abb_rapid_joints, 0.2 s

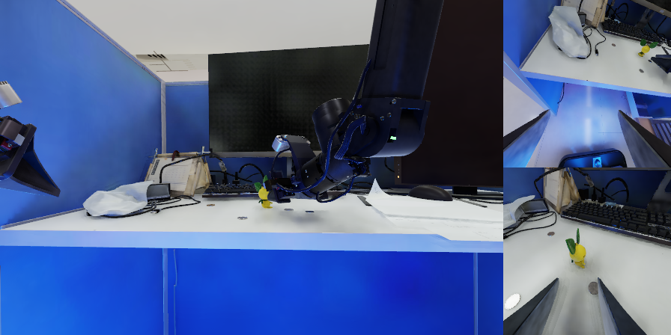R joints 22 120 46 51 -8 -3, 447 -95 32, 78 47 -42, 51 -86 -2, 52. L joints -24 26 1 -6 -9 -21, 222 231 60, 81 -18 -55, -5 -97 23, 88. Camera -30 -33 94, 100 0 0, 0 -100 -1
T_ROB_R: MoveAbsJ [21.7,119.6,46.2,50.9,-8.4,-2.5], vmax, fine, tool0;
T_ROB_R: g_MoveTo 52.3;
T_ROB_L: MoveAbsJ [-23.6,26.1,0.9,-6.2,-9.4,-21.3], vmax, fine, tool0;
T_ROB_L: g_MoveTo 88.0;

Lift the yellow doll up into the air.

T_ROB_R: MoveAbsJ [22.1,120.9,48.0,50.5,-7.8,-2.5], vmax, fine, tool0;
T_ROB_R: g_MoveTo 52.1;
